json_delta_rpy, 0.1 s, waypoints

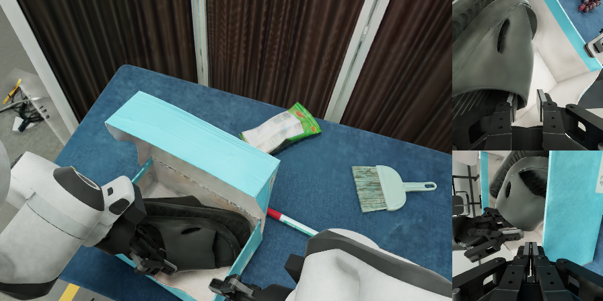R 268 78 119, 6 84 -54, -4 -54 -84, 2. L 275 199 79, 9 -65 -75, -60 -64 48, 24. Camera 109 -9 859, 48 23 -84, 43 -90 0

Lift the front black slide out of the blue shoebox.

{"right": {"position": {"x": 2.8, "y": 1.8, "z": -8.8}, "rotation": {"roll": 0.9, "pitch": -0.1, "yaw": 0.1}, "grip": 0.00}, "left": {"position": {"x": 7.0, "y": -7.8, "z": -10.0}, "rotation": {"roll": 0.0, "pitch": -0.9, "yaw": -0.7}}}
